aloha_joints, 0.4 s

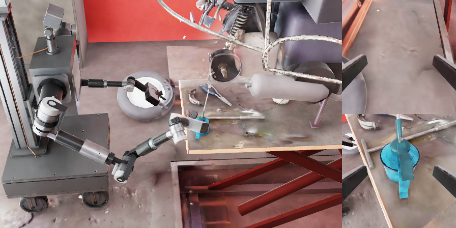R joints 155 -74 -68 -74 45 120 -52, 704 -375 83, 43 66 -62, 84 -55 0, 82. L joints -81 -89 101 -101 14 47 -17, 631 426 -395, 72 3 -69, 2 -100 -2, 82. Torso joints 151. Base. Camera 434 -1813 1297, 8 78 -62, 99 -11 0
[-1.406, -1.548, 1.764, -1.757, 0.241, 0.812, -0.298, 1.00, 2.697, -1.296, -1.192, -1.287, 0.784, 2.089, -0.904, 1.00, 0.151, 0.000, 0.000, 0.000]

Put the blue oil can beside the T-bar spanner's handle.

[-1.406, -1.548, 1.764, -1.757, 0.241, 0.812, -0.298, 1.00, 2.713, -1.277, -1.180, -1.293, 0.794, 2.119, -0.898, 1.00, 0.151, 0.000, 0.000, 0.000]
